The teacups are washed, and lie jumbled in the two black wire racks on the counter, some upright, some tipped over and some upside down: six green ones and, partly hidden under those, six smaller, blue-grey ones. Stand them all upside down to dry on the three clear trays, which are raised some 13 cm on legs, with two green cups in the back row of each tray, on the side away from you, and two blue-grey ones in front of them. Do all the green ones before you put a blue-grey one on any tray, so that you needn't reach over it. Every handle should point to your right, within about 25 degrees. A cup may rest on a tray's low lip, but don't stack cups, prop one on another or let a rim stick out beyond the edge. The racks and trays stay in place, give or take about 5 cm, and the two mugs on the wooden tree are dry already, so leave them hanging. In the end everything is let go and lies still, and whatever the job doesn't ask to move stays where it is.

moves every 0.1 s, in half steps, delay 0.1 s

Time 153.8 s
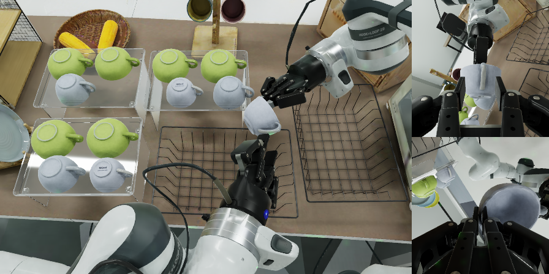C561 R522648348418512443544449426007e598589282 L525632320537527589543580458039e411620192

L524526543511500506500
L528524544509502505500
L528520544507502504500
L527514533
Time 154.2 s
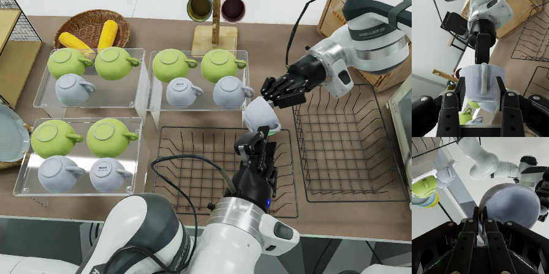C561 R522648348418512443544449426007e598589282 L526635326535525590541583462039e419621193

L525512523
L523510513
L519510505
L517510501
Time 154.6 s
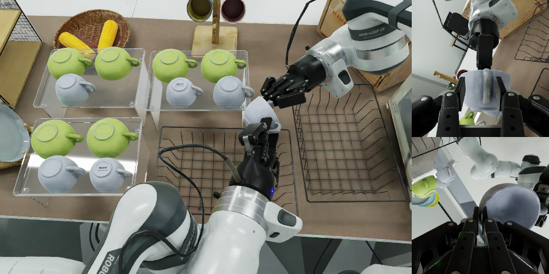C561 R522648348418512443544449426007e598589282 L527635331534524591540584463039e424621194

L515510497
L514510496501504498462
L514508496501504498462
L511508496501504498462
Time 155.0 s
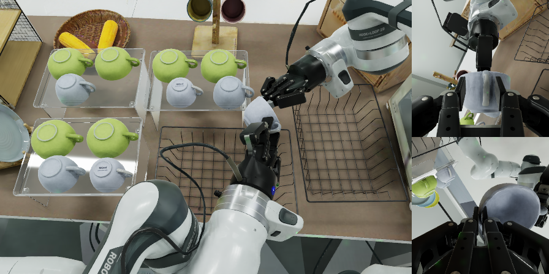C561 R522648348418512443544449426007e598589282 L528636331534524591540584463030e425621195

L511508496501504498478
L507502501501502498492
L507502501501502498492
L507502501501502498492
L507502501
L507502501
L507502501
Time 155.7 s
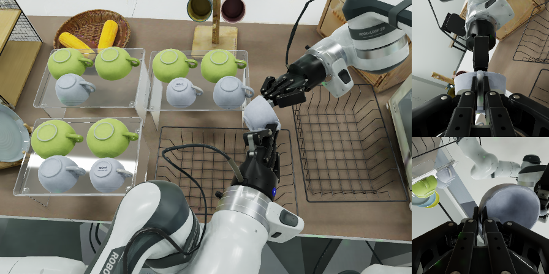C561 R522648348418512443544448426006e598589282 L529636331535524591539584462008e425621195

L506502499
L506500499
L506500499
R498502496 L504500498
